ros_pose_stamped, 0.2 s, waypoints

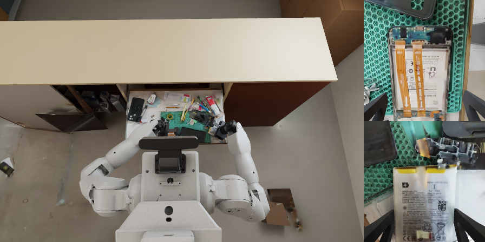R 395 -279 19, 15 32 -94, 89 -45 -1, 66. L 374 60 31, -2 -18 -98, -100 3 2, 85. Camera 1 -36 1404, 32 -1 -95, -2 -100 0
right_pose: {position: {x: 0.3954, y: -0.2793, z: 0.0192}, orientation: {x: -0.839, y: -0.514, z: -0.148, w: 0.098}}
right_gripper: {position: 0.0659}
left_pose: {position: {x: 0.3739, y: 0.0602, z: 0.0313}, orientation: {x: 0.693, y: -0.715, z: 0.056, w: 0.069}}
left_gripper: {position: 0.0853}

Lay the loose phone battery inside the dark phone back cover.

right_pose: {position: {x: 0.3888, y: -0.2201, z: 0.0625}, orientation: {x: -0.811, y: -0.557, z: -0.146, w: 0.103}}
right_gripper: {position: 0.0247}
left_pose: {position: {x: 0.3820, y: 0.1159, z: 0.0771}, orientation: {x: 0.692, y: -0.717, z: 0.053, w: 0.061}}
left_gripper: {position: 0.0864}
